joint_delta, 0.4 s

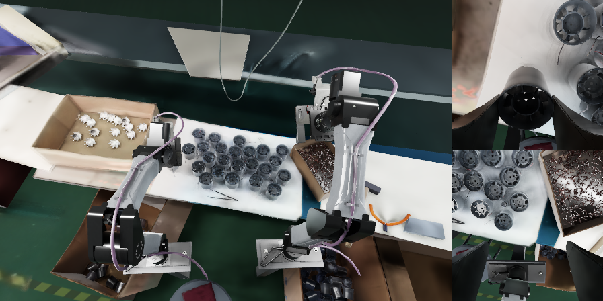R joints -10 85 111 -87 -5 -10, 274 -270 313, 49 0 -87, 2 -100 1, 87. L joints -7 78 54 -32 -4 -8, 318 199 110, 56 0 -83, 4 -100 3, 55. Camera -132 18 927, 51 -3 -86, -4 -100 2

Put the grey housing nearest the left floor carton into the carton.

L575432500424524540498
